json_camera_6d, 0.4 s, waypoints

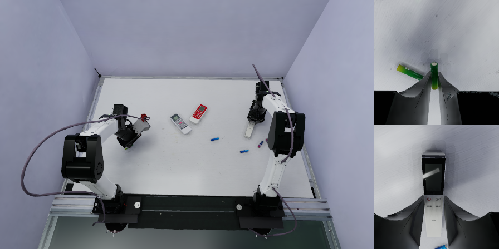R 351 -19 1095, 13 25 96, 91 36 -22, 26. L -285 103 1022, 20 37 91, 60 69 -41, 9. Camera 962, 0 -51 -86
{"right": {"position": [0.351, -0.019, 1.095], "rotation": [0.400, -0.898, 0.181, 0.907, 0.360, -0.219], "gripper": 0.026}, "left": {"position": [-0.285, 0.103, 1.022], "rotation": [0.776, -0.625, 0.081, 0.597, 0.688, -0.413], "gripper": 0.009}}

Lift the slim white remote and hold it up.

{"right": {"position": [0.351, -0.019, 1.095], "rotation": [0.400, -0.898, 0.183, 0.907, 0.360, -0.218], "gripper": 0.000}, "left": {"position": [-0.273, 0.093, 1.039], "rotation": [0.762, -0.648, -0.010, 0.586, 0.696, -0.415], "gripper": 0.000}}
